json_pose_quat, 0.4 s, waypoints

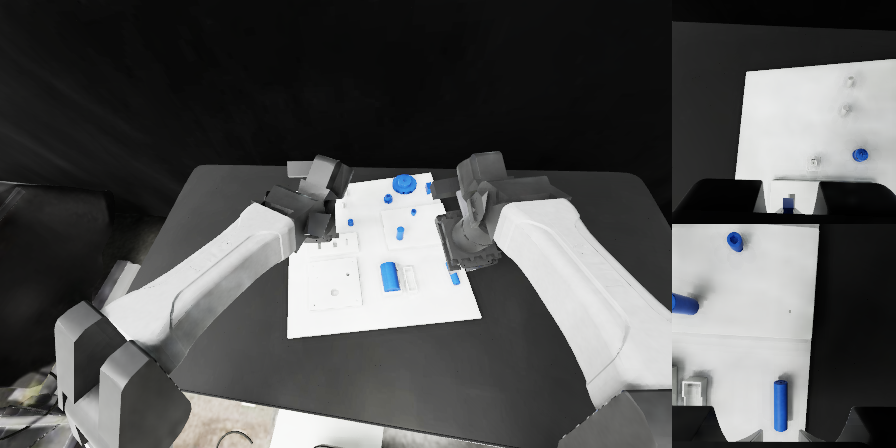R 439 -185 60, 27 6 -96, 25 -97 1, 30. L 491 109 74, 58 24 -78, 20 -97 -15, 6. Camera 188 -39 598, 53 17 -83, 13 -98 -12
{"right": {"position": [0.439, -0.185, 0.060], "rotation": [0.012, -0.982, -0.126, -0.138], "gripper": 0.030}, "left": {"position": [0.491, 0.109, 0.074], "rotation": [0.103, -0.941, -0.069, -0.316], "gripper": 0.006}}

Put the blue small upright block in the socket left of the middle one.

{"right": {"position": [0.437, -0.185, 0.056], "rotation": [0.017, -0.982, -0.131, -0.134]}, "left": {"position": [0.491, 0.109, 0.056], "rotation": [0.112, -0.944, -0.070, -0.304], "gripper": 0.000}}
